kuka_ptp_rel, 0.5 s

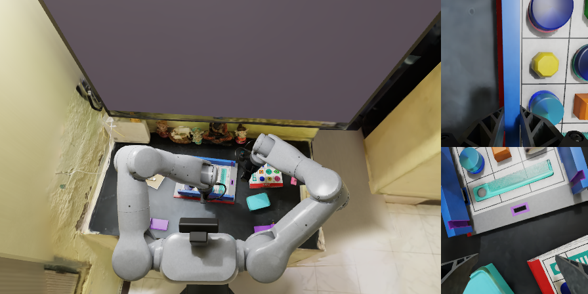R joints 35 -45 -56 -98 74 40 44, 386 -183 132, -9 25 -97, 90 -40 -18, 69. L joints -31 -87 49 -108 86 -38 15, 310 -3 69, 0 0 -100, 99 -10 0, 12. Camera -88 -43 1285, 48 -2 -88, 1 -100 2

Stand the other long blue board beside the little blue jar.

R: GRIP(70.1)
L: PTP_REL {A1 1.62, A2 -0.70, A3 0.33, A4 0.96, A5 0.04, A6 0.32, A7 -0.91}
L: GRIP(0.0)
